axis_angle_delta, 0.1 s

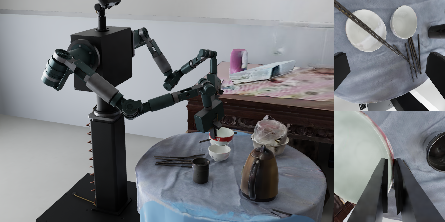R 584 -52 205, 13 27 -95, -43 -85 -30, 5. L 506 281 239, 17 -45 -88, -5 -89 45, 80. Camera 943 -1677 929, -32 88 -34, 94 34 0

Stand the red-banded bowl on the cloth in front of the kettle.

right position: 1.5 -4.5 3.0; rotation: -0.19 -0.38 0.91 1.1; gripper: 0.0
left position: 0.0 0.0 0.0
